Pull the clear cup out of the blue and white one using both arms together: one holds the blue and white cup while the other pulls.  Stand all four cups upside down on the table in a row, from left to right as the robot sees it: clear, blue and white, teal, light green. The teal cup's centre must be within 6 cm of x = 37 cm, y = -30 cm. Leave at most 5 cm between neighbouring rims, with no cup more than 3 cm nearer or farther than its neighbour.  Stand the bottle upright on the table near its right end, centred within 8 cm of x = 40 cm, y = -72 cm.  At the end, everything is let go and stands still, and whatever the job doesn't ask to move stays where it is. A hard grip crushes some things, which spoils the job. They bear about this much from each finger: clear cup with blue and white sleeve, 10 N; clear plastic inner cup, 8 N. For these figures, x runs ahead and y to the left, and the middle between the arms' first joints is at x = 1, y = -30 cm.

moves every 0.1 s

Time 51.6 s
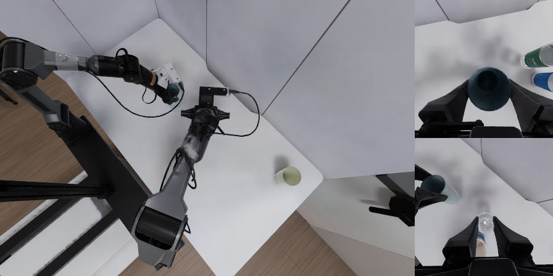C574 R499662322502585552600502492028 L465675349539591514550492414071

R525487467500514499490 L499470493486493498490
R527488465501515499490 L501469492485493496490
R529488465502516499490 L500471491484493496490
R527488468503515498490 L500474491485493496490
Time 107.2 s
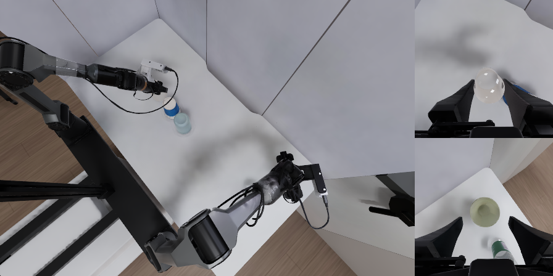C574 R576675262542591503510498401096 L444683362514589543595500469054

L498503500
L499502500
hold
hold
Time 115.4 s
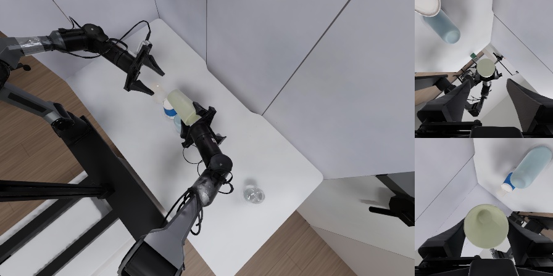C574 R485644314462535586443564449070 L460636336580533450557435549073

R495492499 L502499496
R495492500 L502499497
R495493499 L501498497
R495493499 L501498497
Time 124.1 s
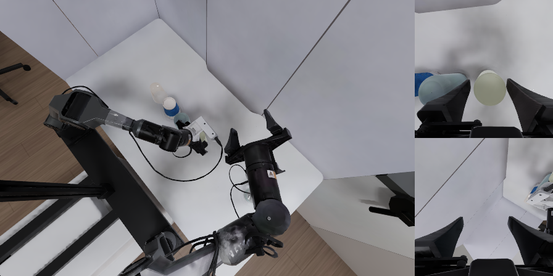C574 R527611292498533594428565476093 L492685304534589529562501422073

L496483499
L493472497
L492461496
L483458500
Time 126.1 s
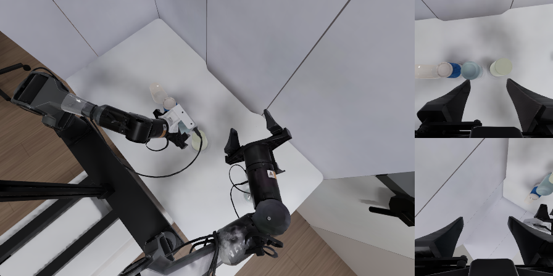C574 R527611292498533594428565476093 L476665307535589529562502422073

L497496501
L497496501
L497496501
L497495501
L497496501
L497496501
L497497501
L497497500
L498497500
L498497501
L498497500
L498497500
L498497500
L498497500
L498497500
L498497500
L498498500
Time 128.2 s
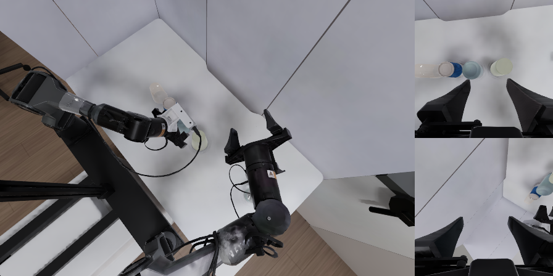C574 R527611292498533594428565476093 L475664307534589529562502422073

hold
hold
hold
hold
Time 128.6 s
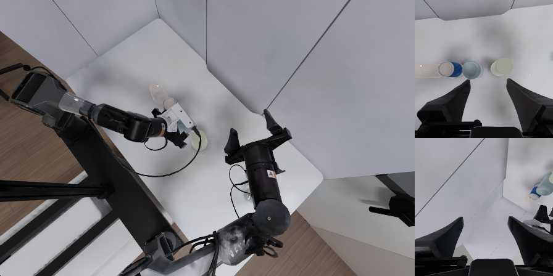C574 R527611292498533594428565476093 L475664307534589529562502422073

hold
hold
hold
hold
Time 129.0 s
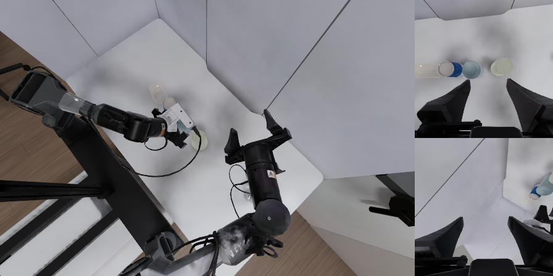C574 R527611292498533594428565476093 L475664307534589529562502422073

hold
hold
hold
hold
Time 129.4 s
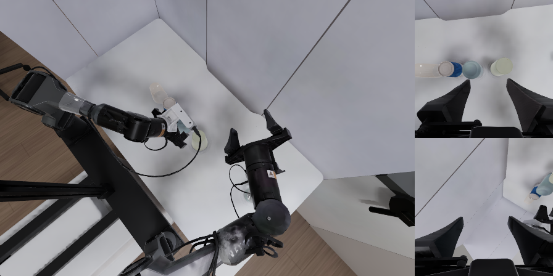C574 R527611292498533594428565476093 L475664307534589529562502422073

done
